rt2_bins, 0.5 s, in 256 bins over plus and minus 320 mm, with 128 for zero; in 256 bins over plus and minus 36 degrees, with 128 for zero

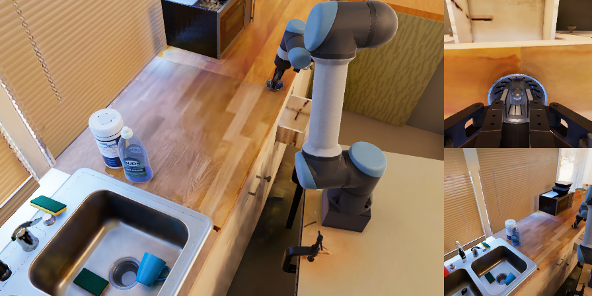R 307 -509 290, 17 -4 -98, 22 97 0, 21. Camera 303 741 1268, 13 -64 -75, -98 -19 0

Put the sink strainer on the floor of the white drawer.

0 128 128 137 128 129 128 254
